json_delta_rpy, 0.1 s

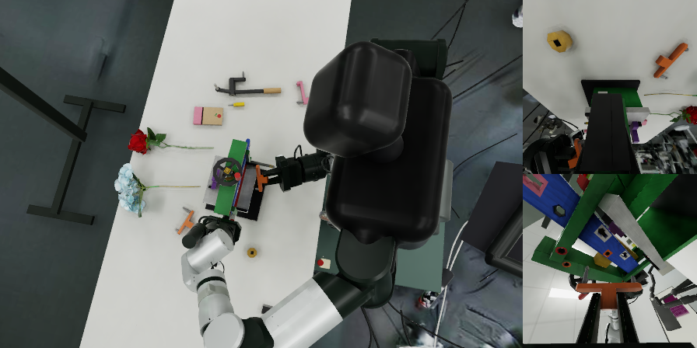R 227 6 184, 88 46 11, -28 69 -67, 20. L 324 170 170, 0 -39 -92, 100 -1 0, 22. Camera 198 234 1250, 5 -22 -97, -98 -22 0

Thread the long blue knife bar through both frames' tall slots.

{"right": {"position": {"x": 4.2, "y": -5.7, "z": -1.1}, "rotation": {"roll": -1.1, "pitch": -3.2, "yaw": -1.8}, "grip": 0.00}, "left": {"grip": 0.00}}
